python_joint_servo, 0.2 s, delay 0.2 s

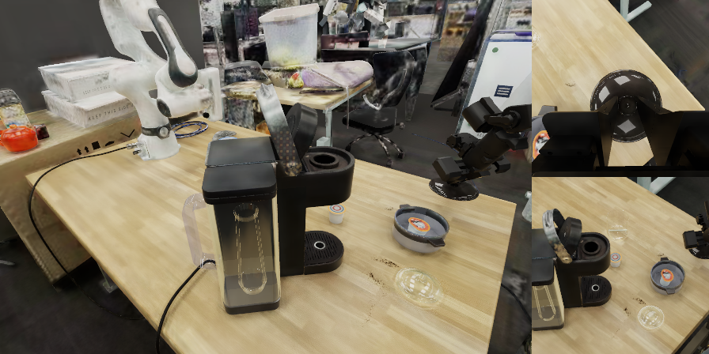R joints -26 129 98 -32 0 0, 479 -236 104, 41 -20 -89, -45 -89 0, 23. Camera 255 582 536, 69 -51 -50, -62 -79 -5
arm.servo_j([-0.457, 2.249, 1.707, -0.557, 0.003, 0.005])
arm.gripper.move(0.023)

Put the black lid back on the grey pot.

arm.servo_j([-0.205, 2.100, 1.463, -0.461, 0.008, 0.006])
arm.gripper.move(0.016)
